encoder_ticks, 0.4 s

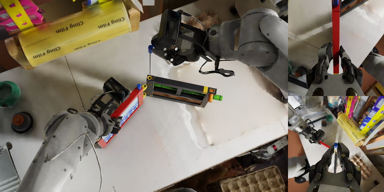R joints 73 -43 -52 -91 38 -32 34, 507 -156 365, 47 73 -50, 85 -53 1, 11. L joints 112 89 -115 -101 -52 -24 -16, 441 -7 157, 25 -45 -86, -89 -46 -1, 19. Camera 200 2 1063, 28 -12 -95, -39 -92 0
2873,1564,1457,1013,2476,1683,2434,11,3320,3056,734,900,1451,1781,1871,19

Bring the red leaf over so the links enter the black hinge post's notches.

2873,1564,1457,1013,2476,1683,2434,0,3323,3062,730,905,1446,1784,1867,5
